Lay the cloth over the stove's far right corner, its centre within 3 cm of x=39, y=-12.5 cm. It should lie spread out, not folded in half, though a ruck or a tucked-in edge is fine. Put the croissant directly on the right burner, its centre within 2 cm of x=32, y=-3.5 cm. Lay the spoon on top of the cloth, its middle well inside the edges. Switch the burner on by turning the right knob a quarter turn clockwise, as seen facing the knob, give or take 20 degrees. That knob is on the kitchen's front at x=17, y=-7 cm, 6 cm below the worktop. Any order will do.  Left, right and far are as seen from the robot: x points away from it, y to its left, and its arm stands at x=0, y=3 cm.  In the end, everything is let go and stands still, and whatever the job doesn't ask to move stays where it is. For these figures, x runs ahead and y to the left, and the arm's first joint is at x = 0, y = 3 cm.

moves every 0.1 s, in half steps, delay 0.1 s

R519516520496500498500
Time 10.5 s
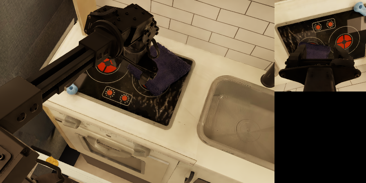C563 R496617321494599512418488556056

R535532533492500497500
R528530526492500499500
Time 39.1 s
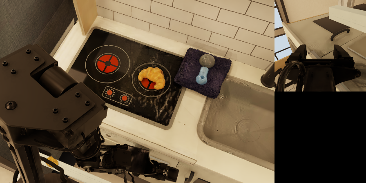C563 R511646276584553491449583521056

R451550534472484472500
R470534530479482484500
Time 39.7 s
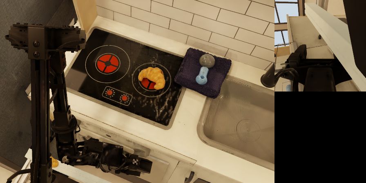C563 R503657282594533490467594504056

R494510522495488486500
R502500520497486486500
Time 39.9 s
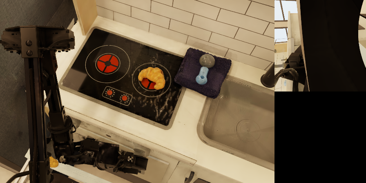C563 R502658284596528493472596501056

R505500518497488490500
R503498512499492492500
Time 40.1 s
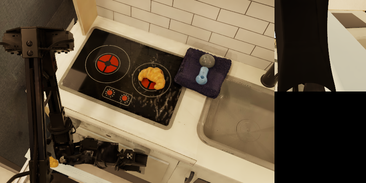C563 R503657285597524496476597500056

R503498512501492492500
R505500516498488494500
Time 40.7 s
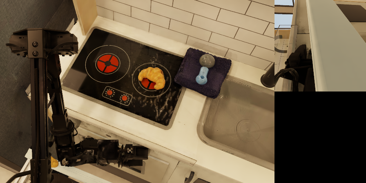C563 R504656288598517504483598498043

R500502502500500500483
R498502502500500502487
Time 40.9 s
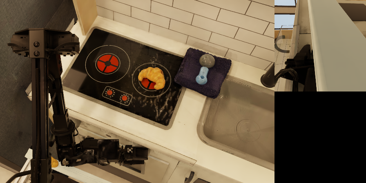C563 R504656288599516505484599498039

R498502504500500502487
R500502502500500502487
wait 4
R500504502509498515490
R498504502516498527490
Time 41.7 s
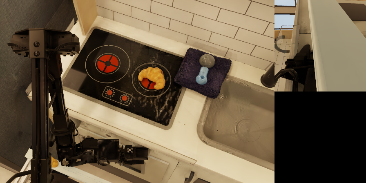C563 R504656288598519506481598499039

R498504500517498533490
R500502502521498534490
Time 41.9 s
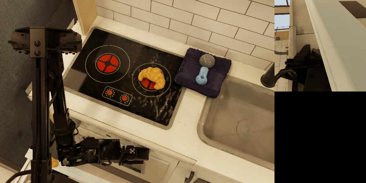C563 R504657288595530508470595504039

R500504502523498534490
R500504500521502534490
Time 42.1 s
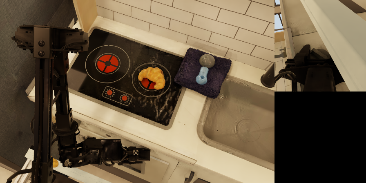C563 R504657288591541512458590510039

R500502498521506534490
R500502500523506534490
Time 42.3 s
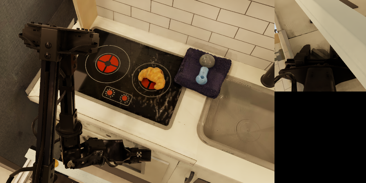C563 R504658289585550515448584514039

R500502500523508534490
R500502500523510534490
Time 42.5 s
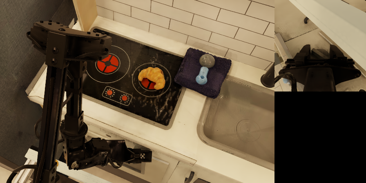C563 R504658289579559518438576519039

R500502500523512536490
R502500502525512536490
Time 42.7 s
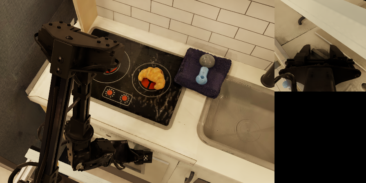C563 R503658289571567520430567525039

R502500498523512536490
R500502498521514536490
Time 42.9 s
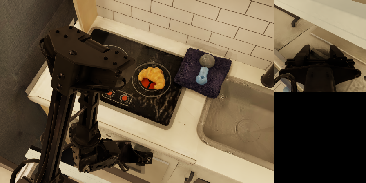C563 R503659289562574525422555530039

R500500498521514536490
R502500498521514536490
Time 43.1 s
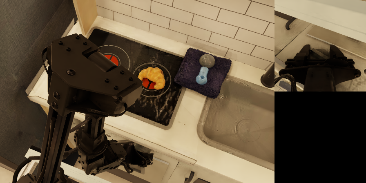C563 R503659289553580529417543534039

R502500498519514536490
R500500498517514535490
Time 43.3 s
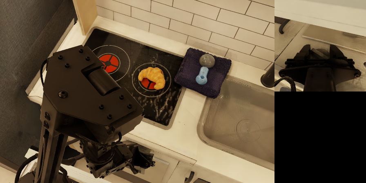C563 R502659290542584533412529539039

R502500498517512533490
R500500498517512533490
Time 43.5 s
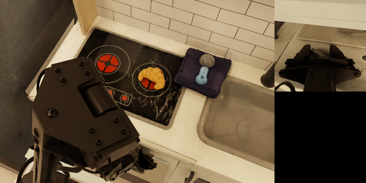C563 R502659290532587538410515541039

R500500500515514535490
R502500500515514535490
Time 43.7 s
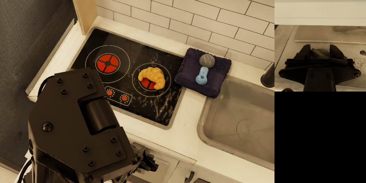C563 R501659290521589542409502541039

R500500500510512521490
R502500500506510506490
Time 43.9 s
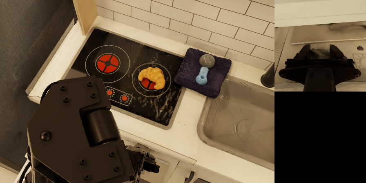C563 R501659290513589544409493542039

R498502502504508504490
R498502502504508504490
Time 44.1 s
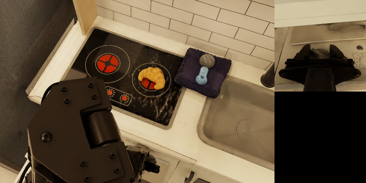C563 R501659290513589544409493542039

R498502502502508504490
R498502500502508504490
R498502500502506504490
R498502502504506502490
R500502502502506502518
R498502500502506504518
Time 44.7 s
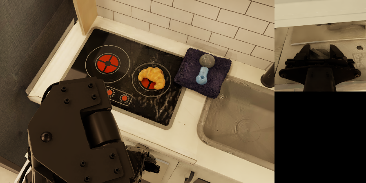C563 R501660290513589544411491545044

R498500500502500500512
hold
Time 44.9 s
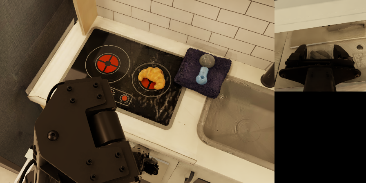C563 R500660290513589544412490546056

hold
hold
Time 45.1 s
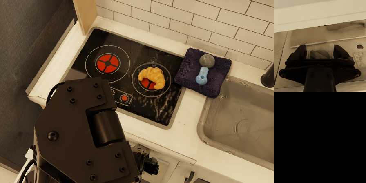C563 R500660290513589544412490546056

hold
R501498486487496491500
R500496476475490482500
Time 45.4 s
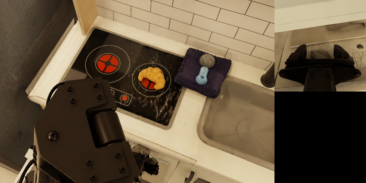C563 R501660290516589543412493546056

R480494472469486489500
R464488475468482495500
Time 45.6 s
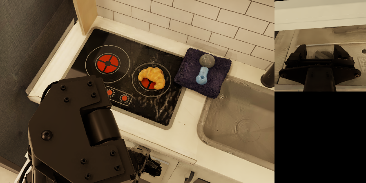C563 R501660286518593533410503543056

R449486486474482502500
R444484498479486506500
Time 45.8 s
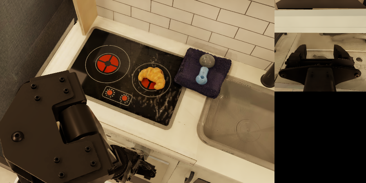C563 R497659284517596524408507538056

R462488503488488505500
R469488506490488499500
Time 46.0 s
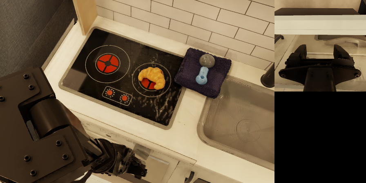C563 R492658284514597520407506537056

R468488499486494499500
R476492500492492499500
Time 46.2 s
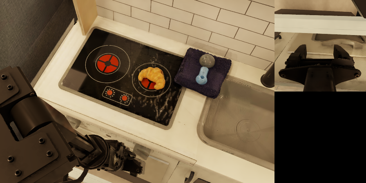C563 R489657284514598515406508534056

R484490503494494496500
R486486501493500491500
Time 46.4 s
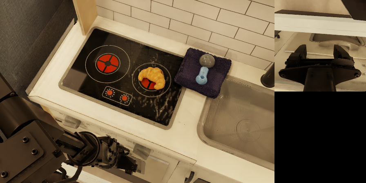C563 R488656284515598514406510533056

R488484505497500486500
R491484509501500482500
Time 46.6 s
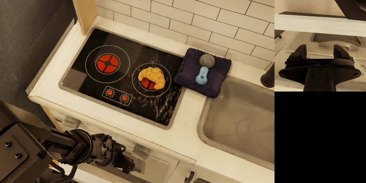C563 R487654285518598512409513539056

R497482518508494477500
R496480522512492477500
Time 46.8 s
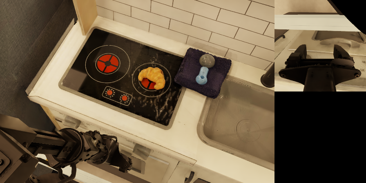C563 R487653286526596513411518541056

R497488514507492487500
R498496506502494494500
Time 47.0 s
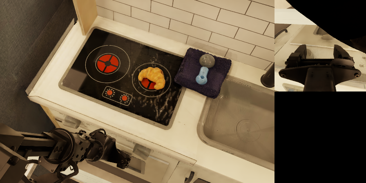C563 R487651288530594517411521540056

hold
hold
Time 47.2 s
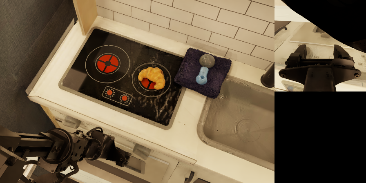C563 R487651288530594517411522540056

hold
hold
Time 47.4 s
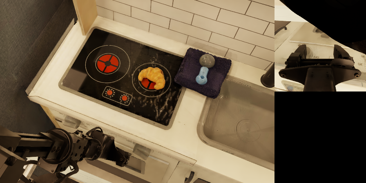C563 R487651288531594517411522539056

hold
hold
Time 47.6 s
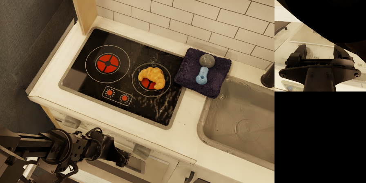C563 R486651288531594517411522539056

hold
hold
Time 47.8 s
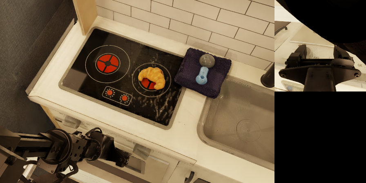C563 R486651288531594517411523539056

hold
hold
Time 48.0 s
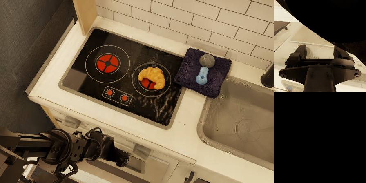C563 R486651288531594517411523539056

hold
hold
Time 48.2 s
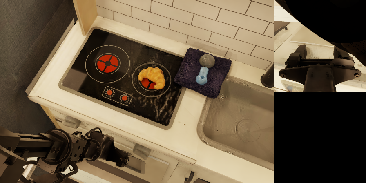C563 R486651288531594517411523539056

hold
hold
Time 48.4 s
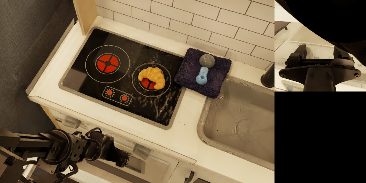C563 R486651288531594517411523539056

hold
hold
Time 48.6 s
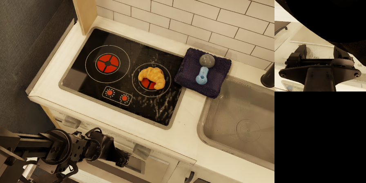C563 R486651288531594517411523539056

hold
hold
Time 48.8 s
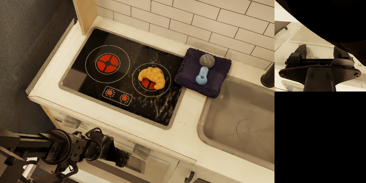C563 R486651288531594517411523539056

done
